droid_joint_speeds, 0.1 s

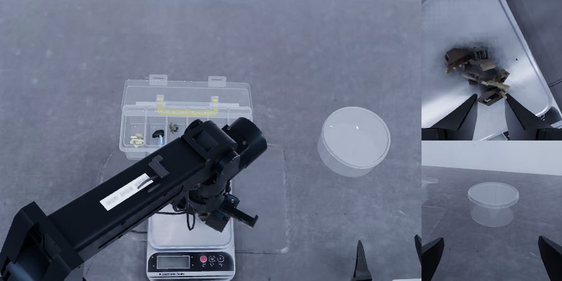R joints 0 1 1 -13 -5 -3, 238 -291 112, 97 8 -22, 9 -99 4, 88. L joints -47 126 111 -75 -1 -17, 299 -1 56, -2 1 -100, -48 -88 0, 24. Camera 8 14 892, 46 -3 -89, 2 -100 4

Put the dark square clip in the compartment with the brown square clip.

[0.00, 0.00, 0.00, 0.00, 0.00, 0.00, 0.00, 0.02, -0.03, -0.02, 0.02, 0.00, 0.02, 0.80]
